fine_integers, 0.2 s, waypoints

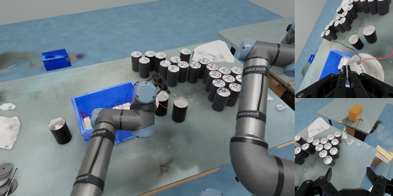R 344 -709 574, 36 -46 -81, -83 -56 -4, 88. L 493 -110 427, 67 -21 -71, -72 -41 -55, 7. Camera -164 113 1103, 66 -24 -71, -34 -94 0
34383,-70928,57388,24409,-13152,8192,8758,49311,-10994,42658,-22237,15607,-10584,669

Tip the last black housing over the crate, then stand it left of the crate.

34386,-70924,57388,24424,-13151,8169,8760,56883,-5220,45636,-17667,15576,-11431,5
